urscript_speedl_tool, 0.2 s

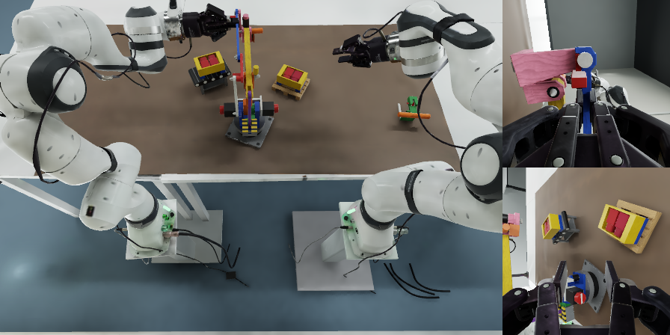R 285 725 753, -75 54 39, 59 81 1, 43. L -62 641 814, 100 -2 3, -2 -100 -6, 10. Camera 982, -2 91 42, 100 2 0

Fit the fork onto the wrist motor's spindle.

speedl(in_tool([-0.001, 0.024, -0.017, -0.02, 0.00, 0.11]), a=5) # right
rq_move(130) # right
speedl(in_tool([-0.002, 0.000, -0.001, 0.00, 0.00, 0.00]), a=5) # left
rq_move(255) # left
